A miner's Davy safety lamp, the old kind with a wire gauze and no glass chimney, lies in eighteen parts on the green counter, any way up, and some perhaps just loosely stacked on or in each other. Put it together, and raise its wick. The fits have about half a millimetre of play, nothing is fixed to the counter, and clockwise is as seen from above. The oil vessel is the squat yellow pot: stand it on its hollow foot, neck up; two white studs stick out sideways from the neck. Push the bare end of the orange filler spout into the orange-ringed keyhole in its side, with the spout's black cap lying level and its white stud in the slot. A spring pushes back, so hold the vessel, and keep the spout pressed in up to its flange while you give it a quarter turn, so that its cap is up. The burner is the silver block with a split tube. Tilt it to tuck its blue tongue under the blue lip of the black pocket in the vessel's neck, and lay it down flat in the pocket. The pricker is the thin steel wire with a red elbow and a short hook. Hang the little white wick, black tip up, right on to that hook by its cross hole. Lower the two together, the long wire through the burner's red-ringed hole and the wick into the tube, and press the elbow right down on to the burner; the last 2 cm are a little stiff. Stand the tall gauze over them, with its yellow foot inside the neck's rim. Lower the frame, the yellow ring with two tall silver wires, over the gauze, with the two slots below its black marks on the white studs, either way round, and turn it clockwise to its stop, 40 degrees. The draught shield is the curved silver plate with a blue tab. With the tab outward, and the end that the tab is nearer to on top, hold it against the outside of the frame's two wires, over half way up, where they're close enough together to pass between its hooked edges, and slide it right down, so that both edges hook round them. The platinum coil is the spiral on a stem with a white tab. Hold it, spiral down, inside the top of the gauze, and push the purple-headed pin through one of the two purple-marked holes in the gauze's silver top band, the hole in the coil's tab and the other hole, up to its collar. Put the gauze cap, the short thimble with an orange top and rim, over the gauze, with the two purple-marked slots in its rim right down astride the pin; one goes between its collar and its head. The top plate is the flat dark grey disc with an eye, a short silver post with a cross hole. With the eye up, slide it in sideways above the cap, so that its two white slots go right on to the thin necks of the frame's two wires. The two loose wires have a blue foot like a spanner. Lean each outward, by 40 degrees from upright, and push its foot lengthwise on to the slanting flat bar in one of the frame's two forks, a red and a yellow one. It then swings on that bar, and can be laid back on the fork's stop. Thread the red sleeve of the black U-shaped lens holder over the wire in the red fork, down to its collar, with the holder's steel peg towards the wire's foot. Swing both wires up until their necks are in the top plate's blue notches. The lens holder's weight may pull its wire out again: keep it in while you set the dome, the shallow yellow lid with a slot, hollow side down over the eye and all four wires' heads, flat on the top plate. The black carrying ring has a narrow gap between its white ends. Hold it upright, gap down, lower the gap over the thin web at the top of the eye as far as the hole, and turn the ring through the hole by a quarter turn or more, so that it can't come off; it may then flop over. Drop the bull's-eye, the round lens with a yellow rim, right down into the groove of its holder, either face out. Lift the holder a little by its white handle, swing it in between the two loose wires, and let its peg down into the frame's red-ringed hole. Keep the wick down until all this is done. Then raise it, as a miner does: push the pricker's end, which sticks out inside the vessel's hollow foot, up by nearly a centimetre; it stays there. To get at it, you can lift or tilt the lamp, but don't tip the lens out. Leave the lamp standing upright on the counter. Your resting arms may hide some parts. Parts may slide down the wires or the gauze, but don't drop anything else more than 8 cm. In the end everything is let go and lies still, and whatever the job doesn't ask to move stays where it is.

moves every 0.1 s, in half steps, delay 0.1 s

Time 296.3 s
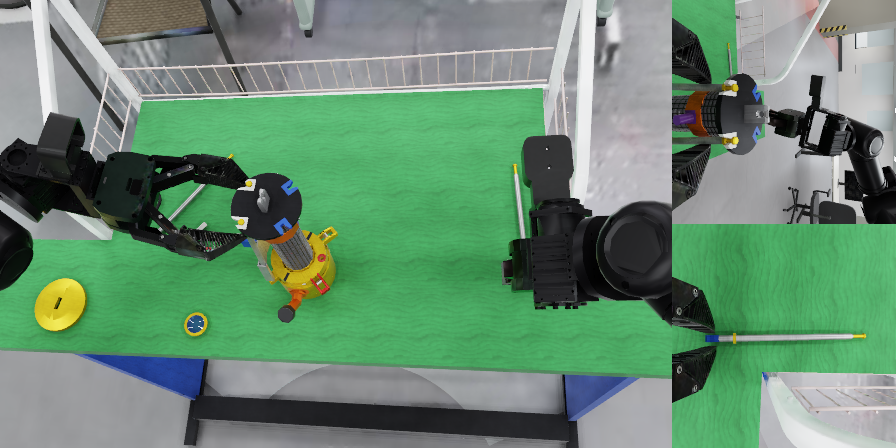C565 R530713316501597525600500497015e568619236 L453667324595526484484500401057e349644259

R498512498
R500506496
hold
hold
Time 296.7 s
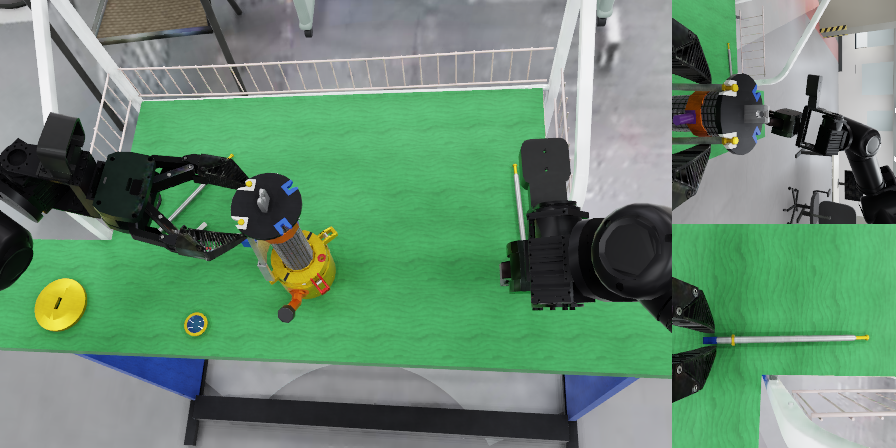C565 R530713316501597525600500497015e568620237 L453667324595526484484500401057e349644259

hold
R500502498498498500485
R500502498498498500485
R500500502500498500491
R498500502500500500495
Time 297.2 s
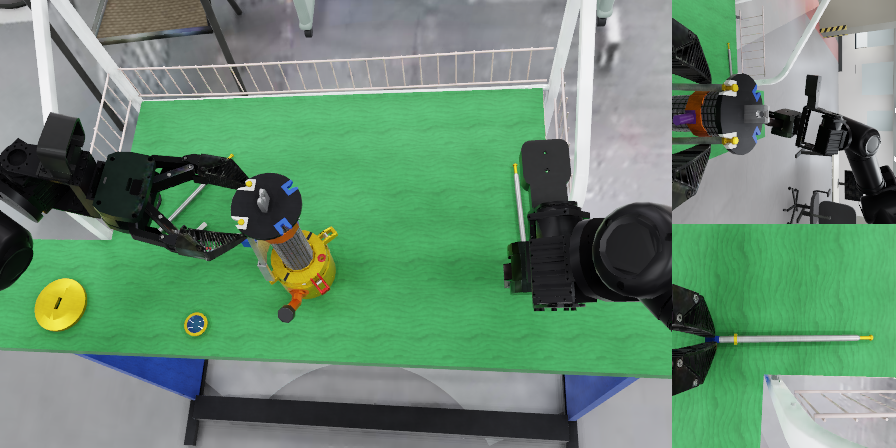C565 R530714315500597524600500497007e567620237 L453667324595526484484500401057e349644259

R498498500500500500495
R500498500500500500495
R500500500
R500500500
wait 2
R481498488
R464498473
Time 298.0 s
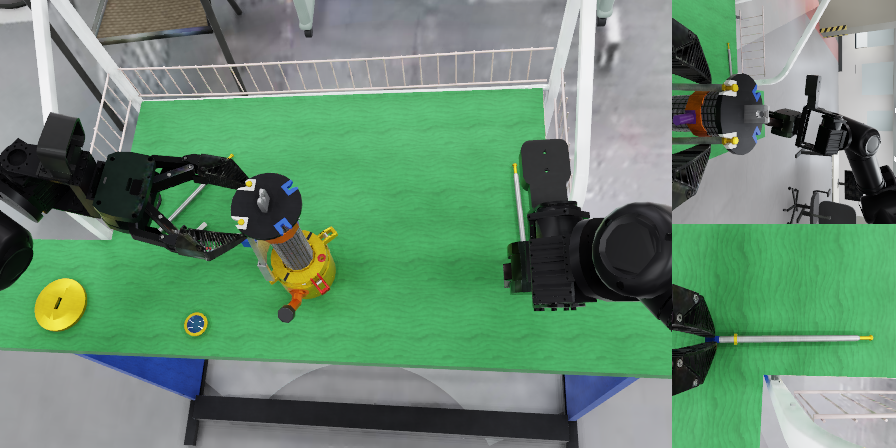C565 R528713314500597524600500497007e568620236 L453667324595526484484500401057e349644259

R453502462
R452502460
R455500464
R461500469
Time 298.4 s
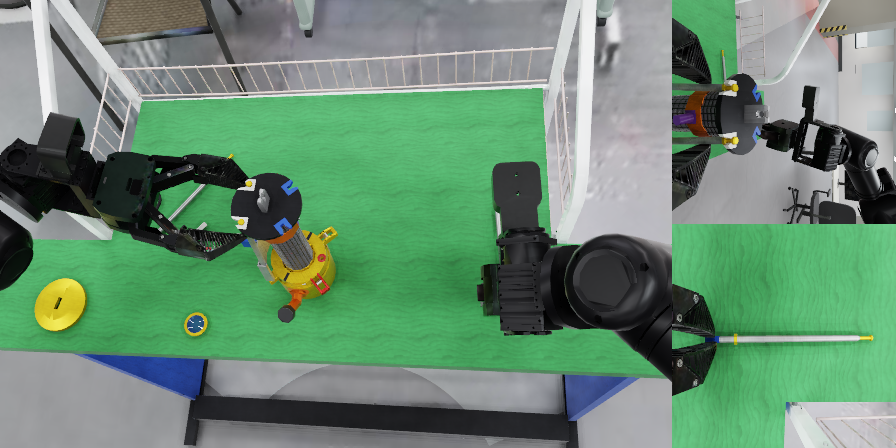C565 R520713308500597524600500497007e568621234 L453667324595526484484500401057e349644259

R470500474
R485500483
R489500487500500506495
R489500487501500512495
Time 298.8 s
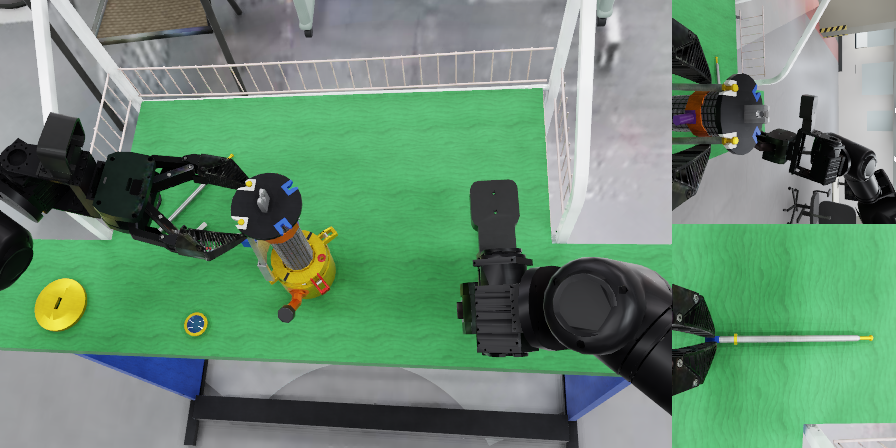C565 R515714304497597524600504497007e569621232 L453667324595526484484500401057e349644259

R491500491501500510495
R500496500501500516495
R502496502500500526495
R514498503500500526495
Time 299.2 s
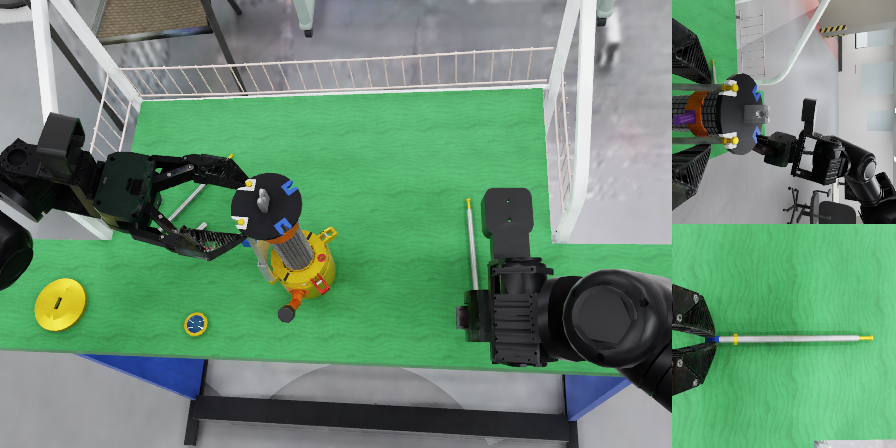C565 R514713303482595524598519498007e571619228 L453667324595526484484500401057e349644259

R510498501500500526495
R510498501500502528495
R512500501500502528495
R512502501500502526495
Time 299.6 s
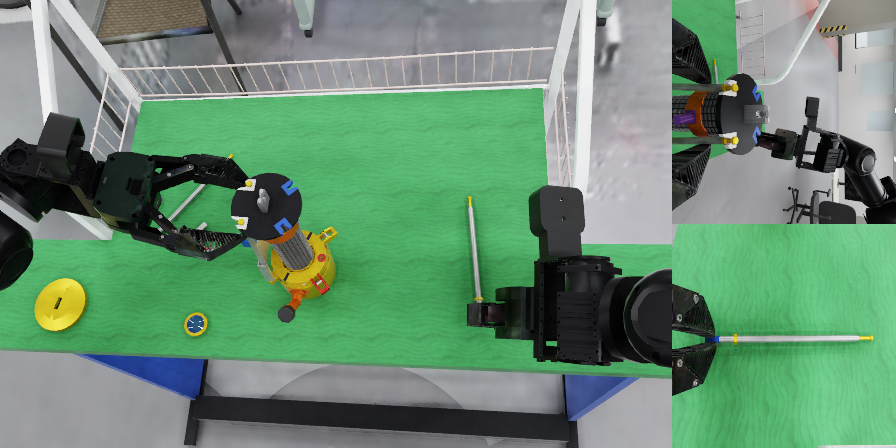C565 R515713303464590525593538498007e573616225 L453667324595526484484500401057e349644259

R510502501500500528495
R510502499500500528495
R514502501500502526495
R510502501500502528495
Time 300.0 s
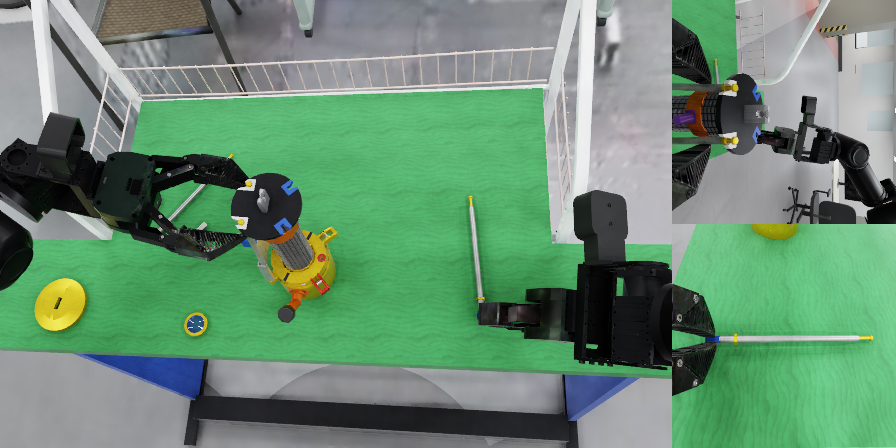C565 R515712303445580525582557499007e573616223 L453667324595526484484500401057e349644259

R510504499500502528495
R508506497498502528495
R508508497498500528495
R508508499499500514495
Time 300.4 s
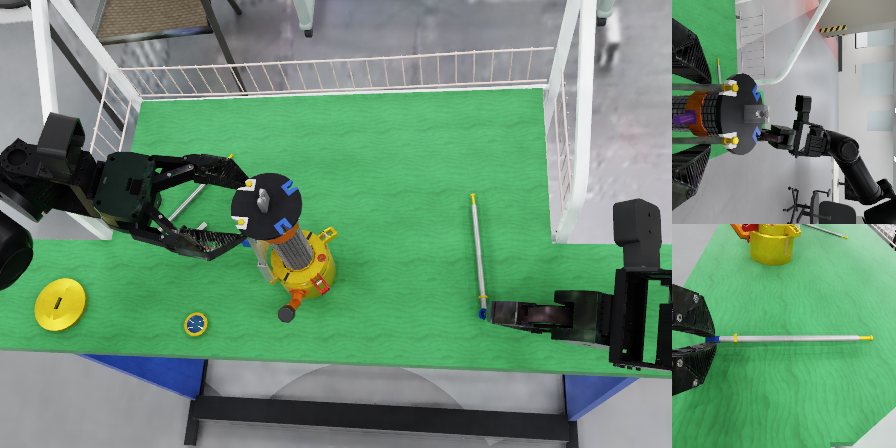C565 R516712303429565526567574499007e573618224 L453667324595526484484500401057e349644259

R506506498e496512496
Re498510494
hold
hold
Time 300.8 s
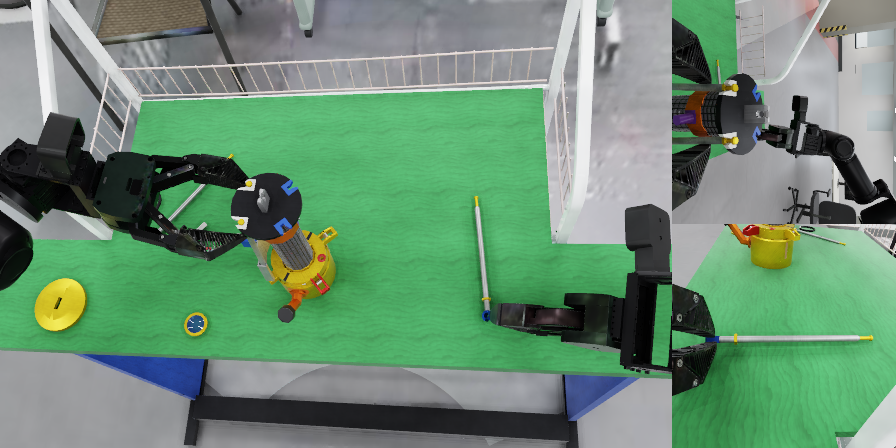C565 R517713303429565526567574498007e572620224 L453667324595526484484500401057e349644259

hold
hold
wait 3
R500500500500500500514
hold
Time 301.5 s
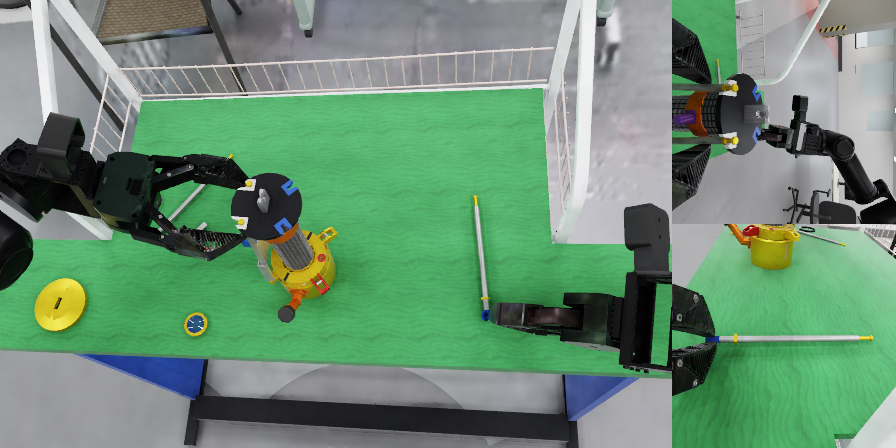C565 R517713303429565526567574498011e572620224 L453667324595526484484500401057e349644259

hold
R500500500500500500496
R500502500500500500492
R500502500500500500493
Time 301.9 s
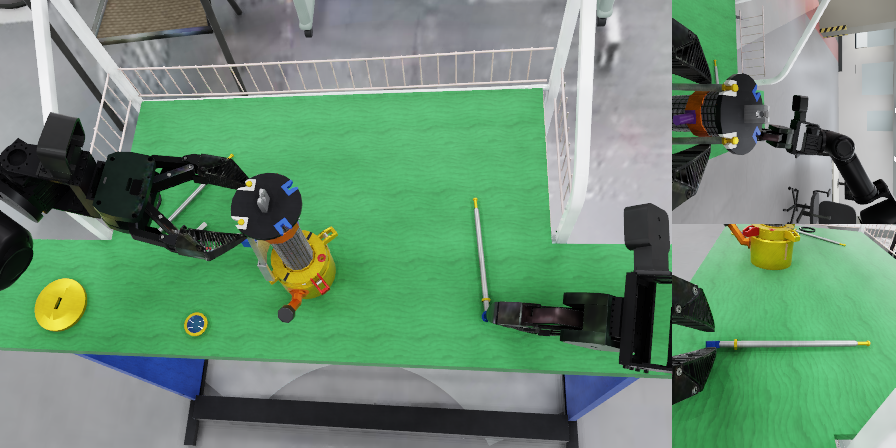C565 R517713303428565526567574499014e572620224 L453667324595526484484500401057e349644259

hold
hold
hold
hold
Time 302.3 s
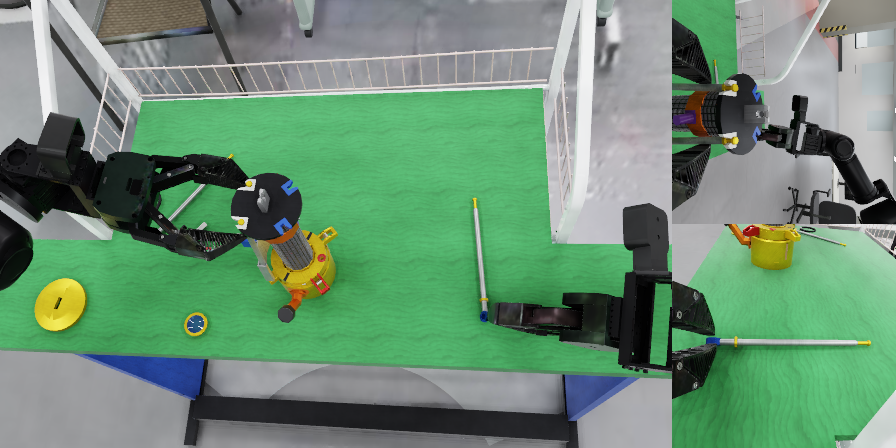C565 R517713303428565526567574499010e572620224 L453667324595526484484500401057e349644259

hold
hold
R504496500
R506494498
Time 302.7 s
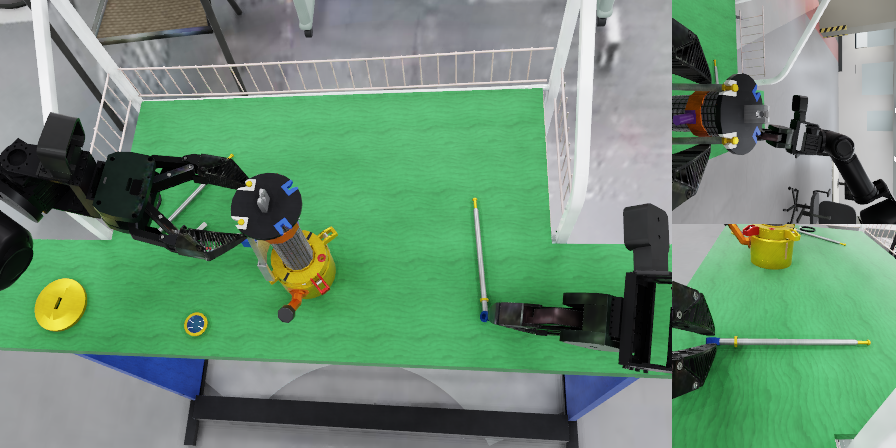C565 R517713303428565526567574499010e572620224 L453667324595526484484500401057e349644259

R514490497
R516484495
R512488497
R504492502
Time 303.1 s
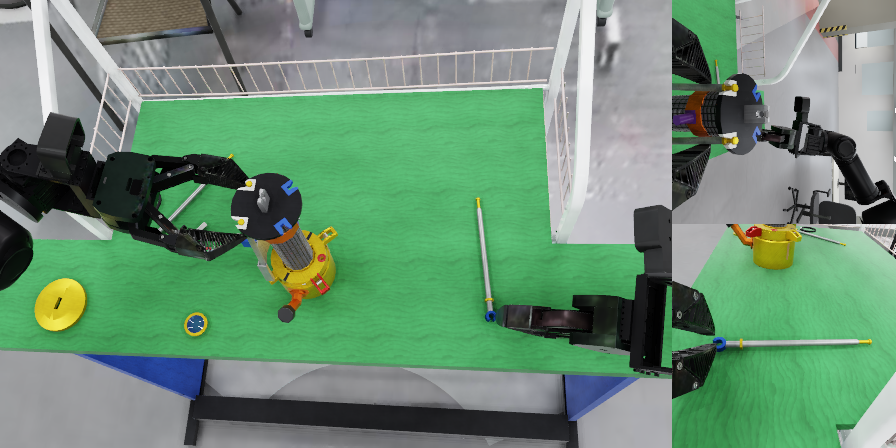C565 R520711302429565526567574498010e573619223 L453667324595526484484500401057e349644259

R498496502
R498496502
R498496502
R498496502
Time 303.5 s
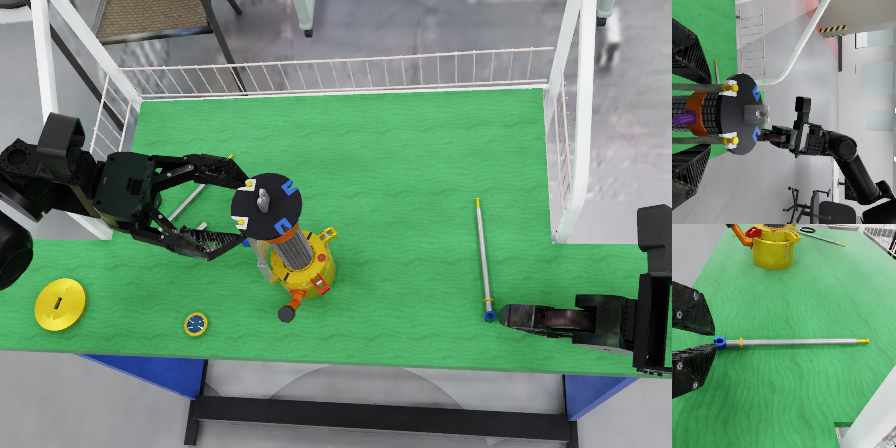C565 R520711302429565526567574498010e573618223 L453667324595526484484500401057e349644259

R498496502
hold
hold
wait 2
R502486504498498494510
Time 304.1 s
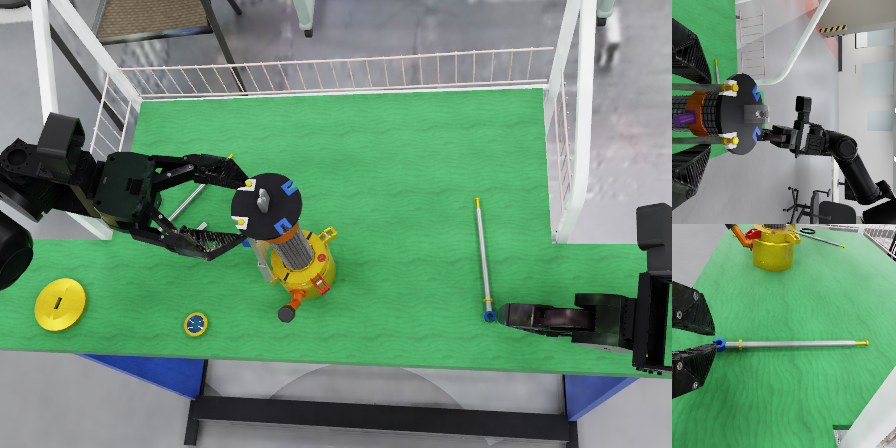C565 R519711302429565526567574498010e573618223 L453667324595526484484500401057e349644259

R504474506493498489510
R500466520490496479508
R494472525488492471500
R487474531489490469500
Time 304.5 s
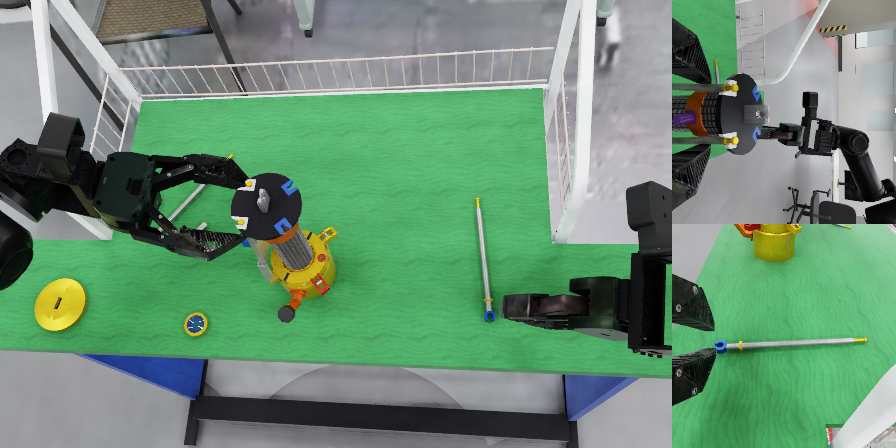C565 R519706305441579516580560495019e571617229 L453667324595526484484500401057e349644259

R494484529491492467500
R498490522491492467500
R498498518489492467500
R498502518491492467500
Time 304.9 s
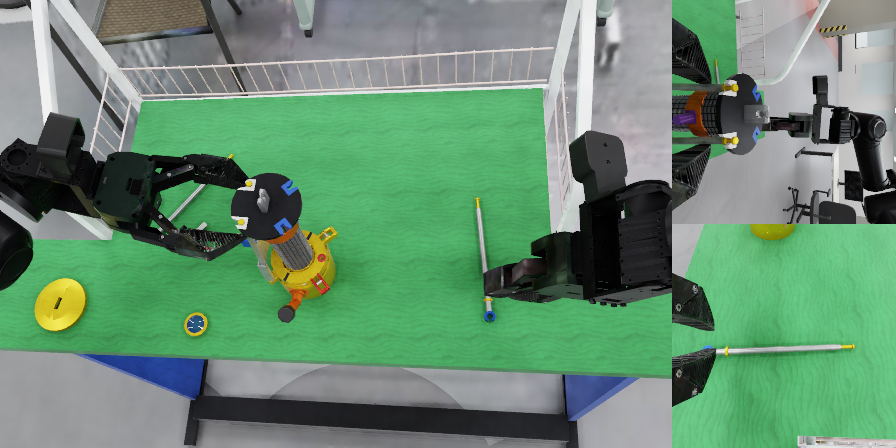C565 R519704309463592507593538497019e567618240 L453667324595526484484500401057e349644259

R497504516491492467500
R497506512491494467500
R497506512493496468500
R497506508496498480500
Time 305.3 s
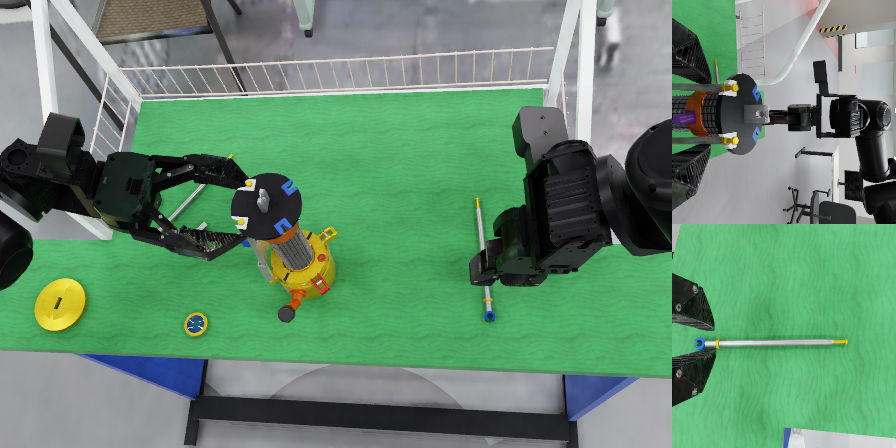C565 R518704312484599501599516499019e561619249 L453667324595526484484500401057e349644259

R497508506497498482500
R501510508496500478500
R493510509496500478500
R499508506497502484500
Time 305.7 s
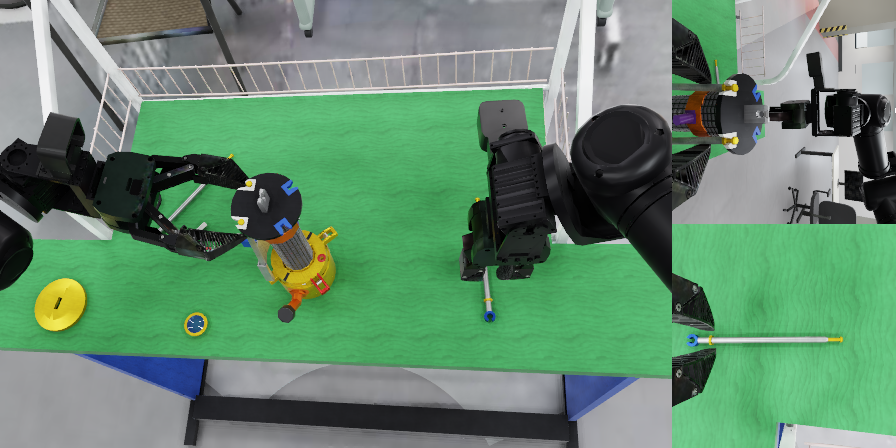C565 R518706314497600499600503499019e558619253 L453667324595526484484500401057e349644259

R498504502
R504502500
R502502498
R502504498
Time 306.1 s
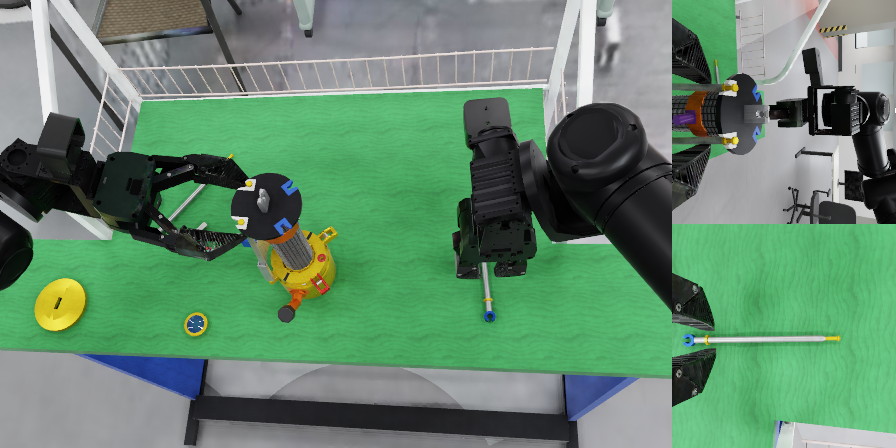C565 R517707314500600499600500499019e556620255 L453667324595526484484500401057e349644259

R502504498
R502504498
R502504498
R502504498
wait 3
R500516500
R498528500
R498530496500498500500
R498524496
R498520496
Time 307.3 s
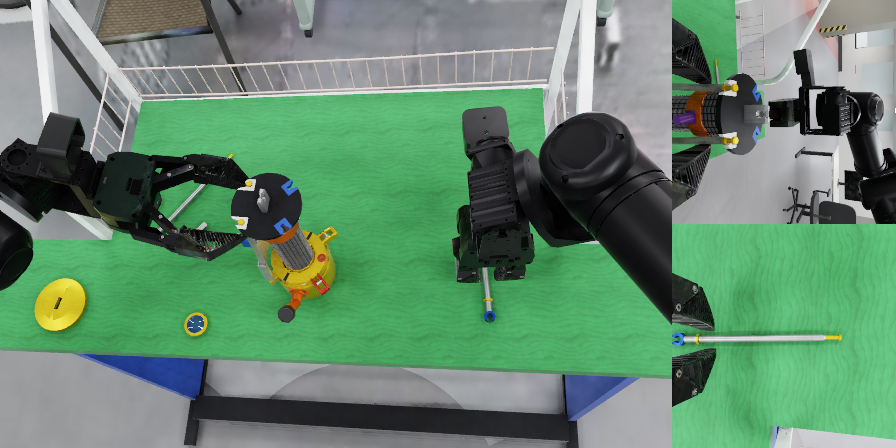C565 R517711314500600499600500500019e555621255 L453667324595526484484500401057e349644259

R498516498
R500514498
R500516498
R498516498
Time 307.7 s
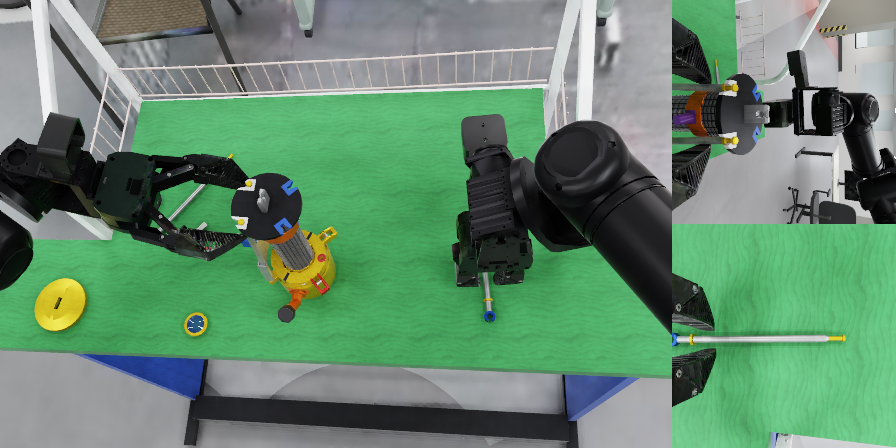C565 R517715314500600499600500500019e554623255 L453667324595526484484500401057e349644259

R498512498
R500506498
hold
hold
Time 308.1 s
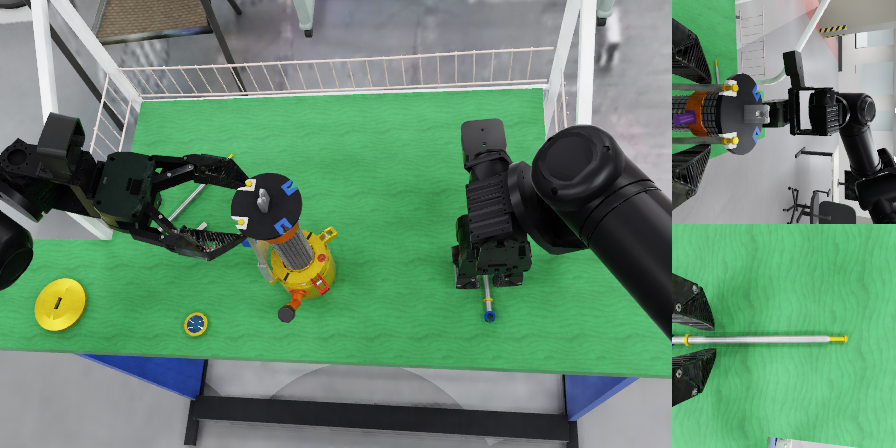C565 R517716314500600499600500500019e554623255 L453667324595526484484500401057e349644259

hold
R500502500500500500481
R500500500500500500481
R500500500500500500487
R498500498498500500495
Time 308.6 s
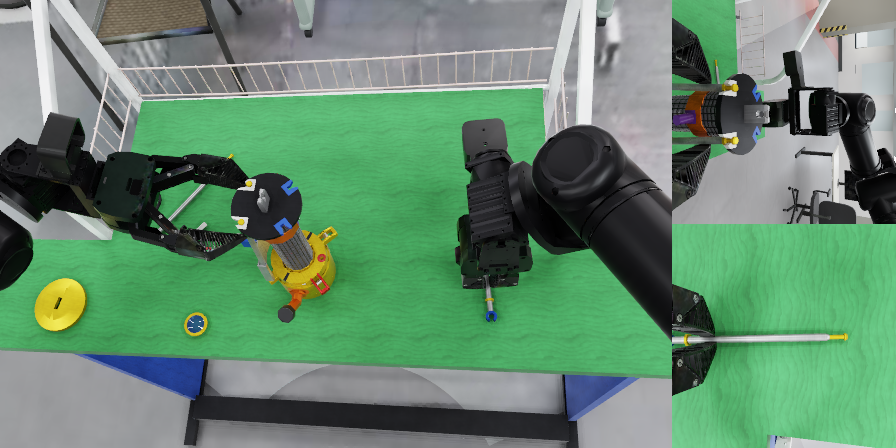C565 R517716314501600499600499500006e554623255 L453667324595526484484500401057e349644259

R496500498498500500495
R498502498500500500495
hold
hold
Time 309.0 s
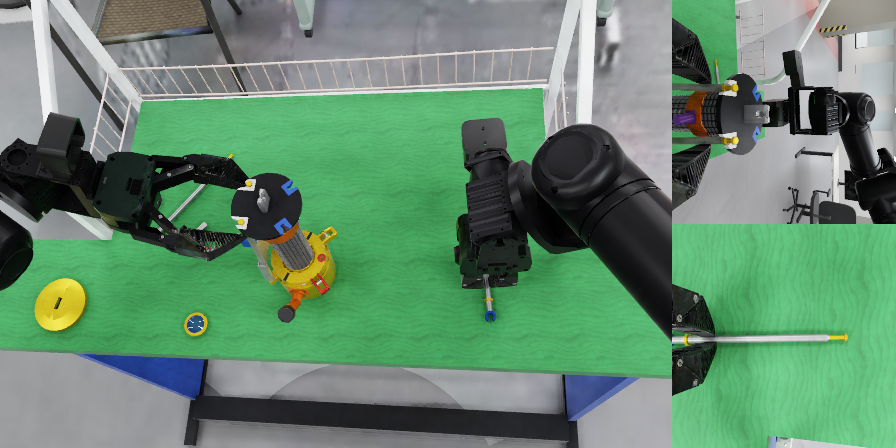C565 R517716314500600499600500499006e554623255 L453667324595526484484500401057e349644259

hold
hold
R498486498
R498470498
R500456502
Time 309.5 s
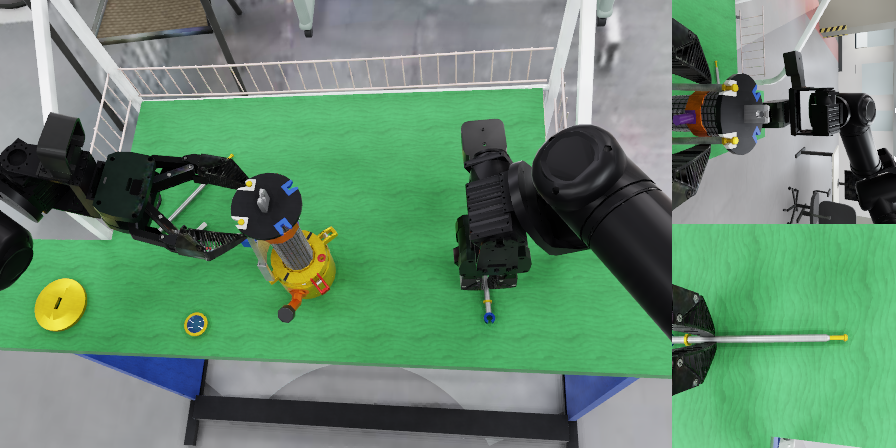C565 R517714313500600498600500499006e555622255 L453667324595526484484500401057e349644259

R500450506
R500468506
R502488504
R502496502
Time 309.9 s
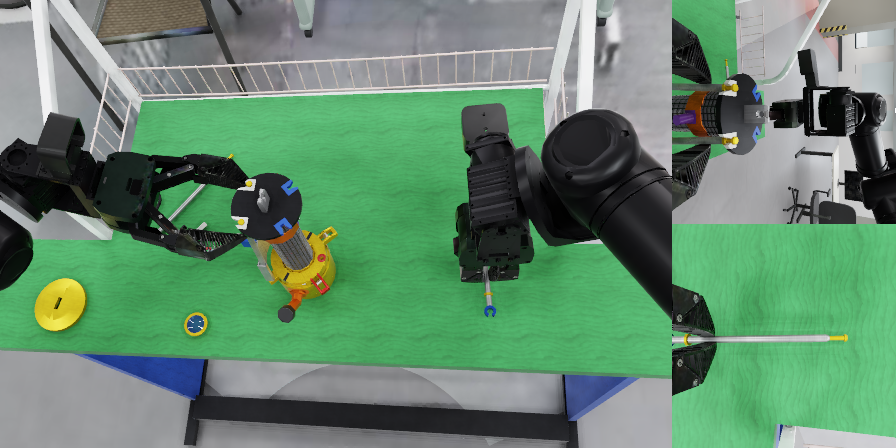C565 R517708314500600499600500499006e556620254 L453667324595526484484500401057e349644259

R500496502
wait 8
R492496505508500505495
R483494509517500511495
R473490512524500518495
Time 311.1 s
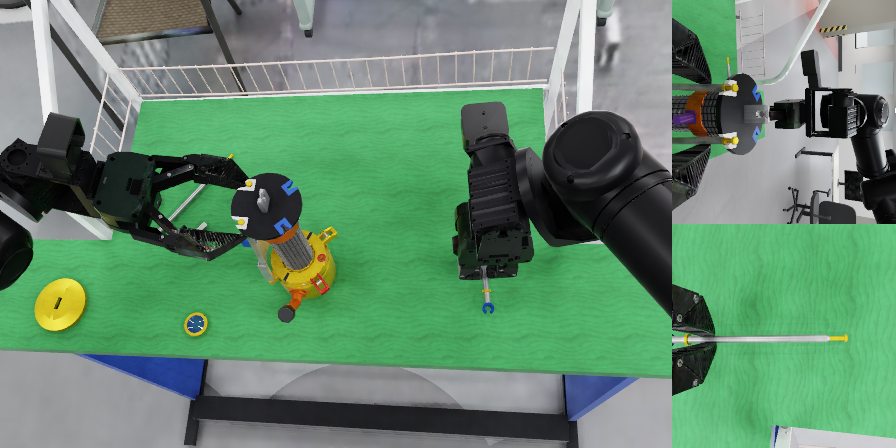C565 R516707315497600505600503500006e558620251 L453667324595526484484500401057e349644259

R463488515526498522495
R461484517528500524495
R457484518528500524495
R459484517528500524495
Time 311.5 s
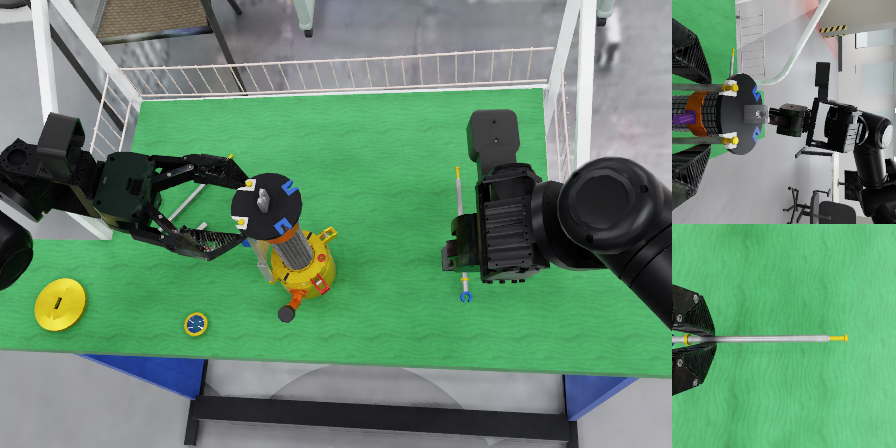C565 R507703320478594527598522503006e565621241 L453667324595526484484500401057e349644259

R457484520528500524495
R459484519528500522495
R455484518528500524495
R457482518528500524495
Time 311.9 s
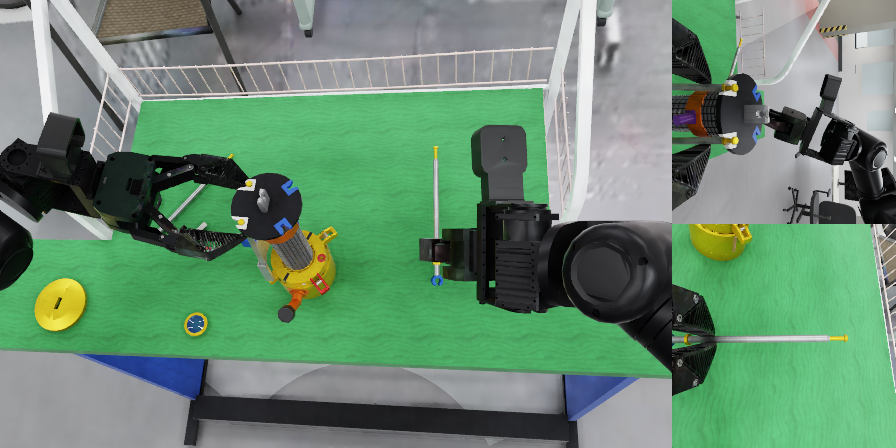C565 R498700326463581546593537509006e569622232 L453667324595526484484500401057e349644259

R459482517528500524495
R459482519528502524495
R459484517526502524495
R459484517526500524495
